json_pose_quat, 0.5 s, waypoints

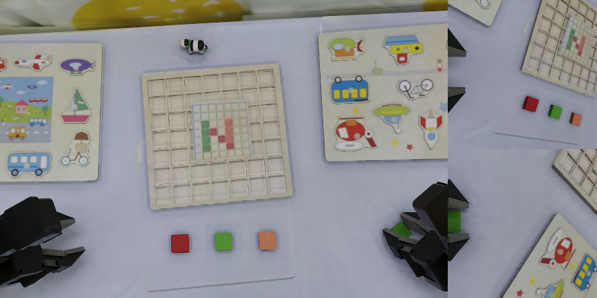R 216 -262 18, 40 30 -86, 60 -80 0, 29. L 219 220 71, 17 -48 -86, -94 -34 0, 35. Camera 158 5 837, 23 -1 -97, -4 -100 0
{"right": {"position": [0.216, -0.262, 0.018], "rotation": [0.082, -0.915, -0.308, -0.247], "gripper": 0.029}, "left": {"position": [0.219, 0.220, 0.071], "rotation": [0.150, 0.790, -0.553, 0.215], "gripper": 0.035}}

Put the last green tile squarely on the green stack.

{"right": {"position": [0.216, -0.260, 0.030], "rotation": [0.085, -0.913, -0.313, -0.247], "gripper": 0.017}, "left": {"rotation": [0.150, 0.790, -0.554, 0.215]}}
